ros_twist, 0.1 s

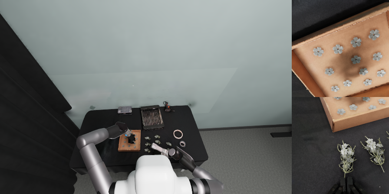R 325 -25 15, 30 68 -67, 91 -41 0, 4. L 413 140 73, -10 -23 -97, 92 -39 0, 19. Camera -63 29 1277, 65 -1 -76, -3 -100 -1

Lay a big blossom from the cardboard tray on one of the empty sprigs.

right_twist: {linear: {x: 0.000, y: 0.000, z: 0.000}, angular: {x: 0.00, y: 0.00, z: 0.00}}
right_gripper: {position: 0.000}
left_twist: {linear: {x: -0.058, y: -0.130, z: -0.006}, angular: {x: -0.06, y: -0.01, z: -0.08}}
left_gripper: {position: 0.012}
